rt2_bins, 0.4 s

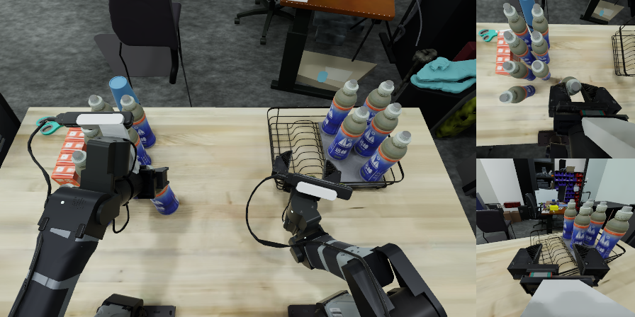R 390 -213 180, 96 -29 -4, -29 -96 2, 91. L 310 201 248, 64 -5 -77, -4 -100 4, 38. Camera -2 -5 848, 50 -2 -86, -1 -100 1

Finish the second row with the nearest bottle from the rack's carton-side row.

0 145 97 128 127 124 86 4 116 169 123 129 126 157 255
